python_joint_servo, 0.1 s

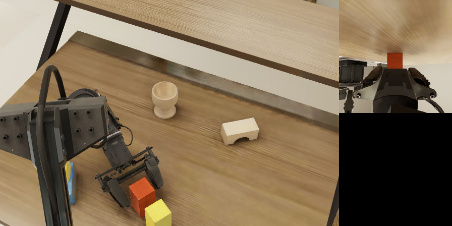R joints 32 36 10 -25 101 -21, 238 65 40, -44 -76 -47, 87 -50 0, 49. Camera -26 -114 604, 58 28 -76, 44 -90 0
arm.servo_j([0.559, 0.621, 0.173, -0.430, 1.762, -0.358])
arm.gripper.move(0.049)

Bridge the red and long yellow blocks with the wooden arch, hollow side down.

arm.servo_j([0.556, 0.595, 0.172, -0.436, 1.781, -0.373])
arm.gripper.move(0.051)
